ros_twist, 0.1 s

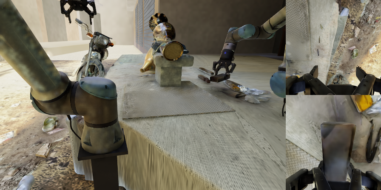R 426 -280 113, -23 35 -91, -84 -54 0, 57. L 371 546 427, 52 2 -86, -1 100 1, 88. Camera -588 450 369, 93 -20 -31, -21 -98 0

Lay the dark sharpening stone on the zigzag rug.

right_twist: {linear: {x: -0.065, y: 0.006, z: 0.046}, angular: {x: 0.00, y: 0.02, z: -0.24}}
right_gripper: {position: 0.017}
left_twist: {linear: {x: 0.000, y: 0.000, z: 0.000}, angular: {x: 0.00, y: 0.00, z: 0.00}}
left_gripper: {position: 0.088}
